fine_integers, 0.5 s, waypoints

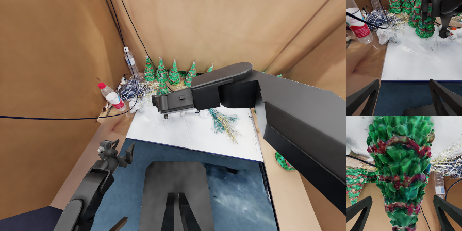R 629 83 108, 84 11 -52, -12 99 3, 98. L 330 251 128, 87 -15 -47, -16 -99 0, 77. Base. Camera 217 27 589, 50 0 -87, 0 -100 0
62913,8310,10817,-1045,21199,1016,9836,33029,25105,12840,26088,-2090,15738,7713,0,0,0

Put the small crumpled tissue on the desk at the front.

62979,8051,10797,-1040,21199,986,9957,33047,25095,12841,26082,-2065,15747,7752,-1,0,-1
